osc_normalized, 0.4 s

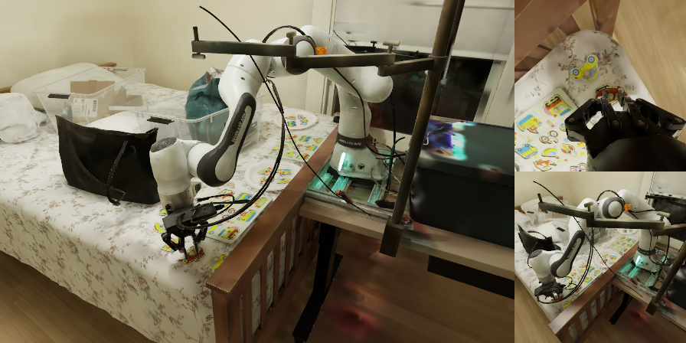R 292 636 25, -14 1 -99, 56 82 -7, 29. Camera -228 1201 718, 41 -77 -49, -88 -47 0

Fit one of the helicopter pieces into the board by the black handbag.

[0.000, 0.003, 0.008, 0.004, -0.003, 0.000, 1.00]
